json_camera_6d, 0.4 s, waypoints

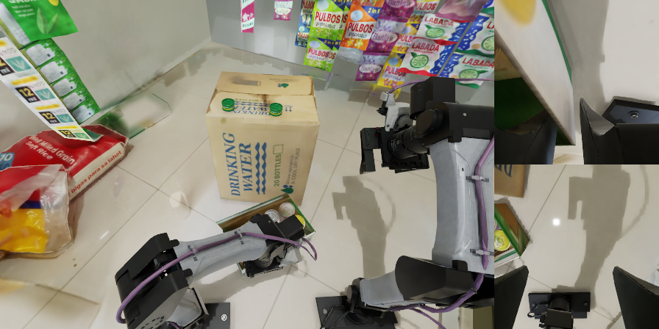R 338 9 599, 1 16 99, 100 -4 -1, 87. L 4 306 693, -2 60 80, 24 78 -58, 20. Camera 797, -2 -63 -78
{"right": {"position": [0.338, 0.009, 0.599], "rotation": [-0.033, -0.987, 0.157, 0.999, -0.035, -0.009], "gripper": 0.087}, "left": {"position": [0.004, 0.306, 0.693], "rotation": [0.970, -0.179, 0.164, 0.241, 0.780, -0.578], "gripper": 0.020}}

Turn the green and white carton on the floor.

{"right": {"position": [0.338, 0.009, 0.599], "rotation": [-0.033, -0.987, 0.156, 0.999, -0.035, -0.010], "gripper": 0.087}, "left": {"position": [-0.011, 0.306, 0.701], "rotation": [0.969, -0.187, 0.159, 0.245, 0.782, -0.573], "gripper": 0.000}}
